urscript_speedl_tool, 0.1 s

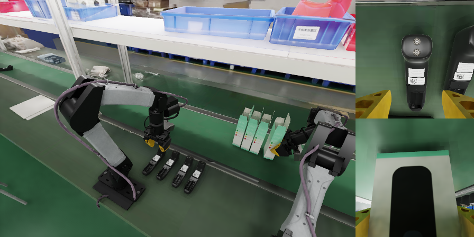R 438 578 554, -65 71 26, -40 -4 -91, 66. L -88 553 525, -4 100 -3, 87 2 -49, 47. Camera 636, 0 61 80, 100 0 0

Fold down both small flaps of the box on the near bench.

speedl(in_tool([-0.013, 0.000, -0.003, 0.01, 0.01, 0.03]), a=5) # right
rq_move(82) # right
speedl(in_tool([0.000, 0.000, 0.000, 0.00, 0.00, 0.00]), a=5) # left
rq_move(126) # left
